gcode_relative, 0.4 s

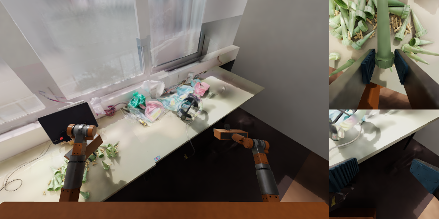R 605 -389 98, 75 0 -67, -1 -100 -1, 88. L 399 402 130, 9 14 -99, 87 -49 1, 30. Base. Camera 59 -1 841, 71 0 -71, 0 -100 0

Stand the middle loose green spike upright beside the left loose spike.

T2 G91 G1 X-51.7 Y-26.4 Z1.9 A21.1 B-12.6 C-6.6 S17.7
